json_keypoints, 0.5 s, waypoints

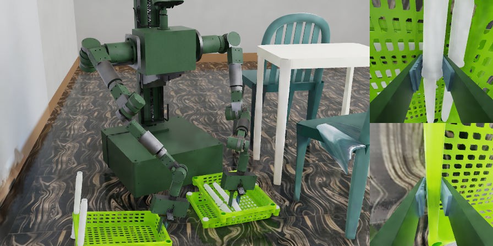R 471 -248 46, -4 -32 -95, -19 -93 32, 20. L 501 102 91, -3 -17 -98, -16 -97 18, 28. Camera 1907 -905 1111, -83 44 -34, 47 88 0
{"right": {"points": [476.2, -210.2, 159.2, 474.9, -229.8, 39.2, 467.5, -266.6, 51.8]}, "left": {"points": [504.1, 122.8, 208.7, 496.8, 78.6, 94.9, 504.3, 125.3, 86.4]}}

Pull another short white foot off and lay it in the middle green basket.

{"right": {"points": [474.1, -209.1, 156.2, 474.7, -216.5, 32.0, 463.0, -278.2, 53.3]}, "left": {"points": [502.5, 124.8, 206.9, 497.2, 94.4, 90.5, 500.3, 114.0, 87.0]}}
